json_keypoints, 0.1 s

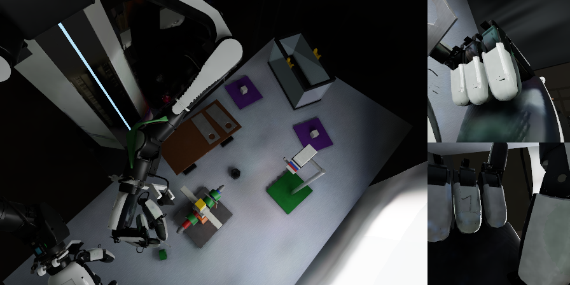R 410 -292 74, 35 69 -63, -89 45 0, 44, tips 39 102 69, 40 34 75, 23 74 8, 39 72 -5, 53 72 -17. L 444 -138 153, 65 2 -76, 20 -97 14, 1, tips 32 -87 67, 31 -58 69, 19 -74 9, 32 -73 -5, 47 -73 -20. Camera 541 -50 857, -27 23 -93, 65 76 0
{"right": {"points": [368.8, -374.8, 150.0, 439.0, -306.1, 74.0, 382.0, -277.5, 74.0], "thumb": [38.9, 101.9, 68.7], "index": [39.8, 33.8, 74.8], "middle": [23.4, 73.8, 8.2], "ring": [38.6, 71.8, -4.9], "little": [52.8, 72.4, -16.7]}, "left": {"points": [366.7, -140.8, 244.9, 446.5, -148.3, 154.9, 442.3, -127.7, 151.9], "thumb": [31.7, -86.8, 67.1], "index": [30.5, -58.3, 68.7], "middle": [19.4, -73.8, 8.8], "ring": [32.0, -72.8, -4.8], "little": [47.3, -72.7, -19.9]}}

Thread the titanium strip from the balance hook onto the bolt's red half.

{"right": {"points": [369.1, -374.6, 150.2, 440.9, -306.8, 74.1, 380.3, -276.5, 74.1], "thumb": [39.0, 101.3, 68.6], "index": [39.8, 34.1, 74.7]}, "left": {"points": [369.2, -135.6, 237.0, 448.0, -142.4, 146.1, 444.3, -122.8, 143.7], "thumb": [31.7, -87.0, 67.2], "index": [30.5, -58.2, 68.8]}}
